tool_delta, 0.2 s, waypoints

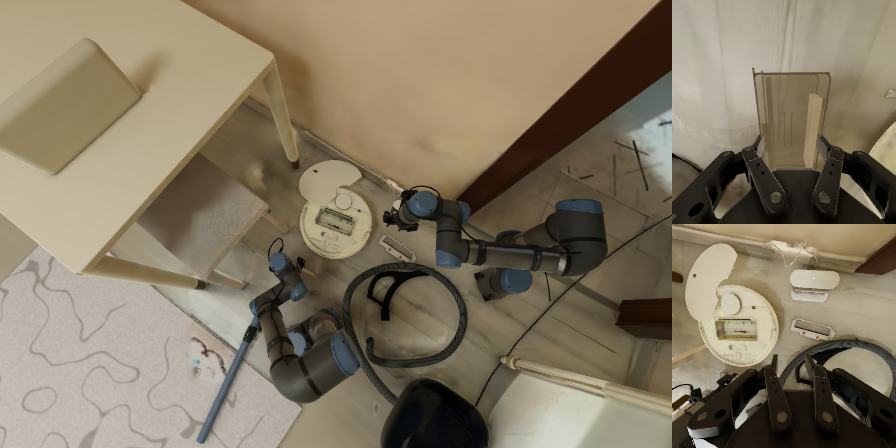R 226 1186 332, -12 99 4, 93 13 -35, 45. L -184 1473 167, 14 99 -6, 42 0 91, 79. Camera 1504, -1 96 28, 100 1 0

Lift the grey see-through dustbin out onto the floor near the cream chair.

R500500500500500500499 L500500502500500500483
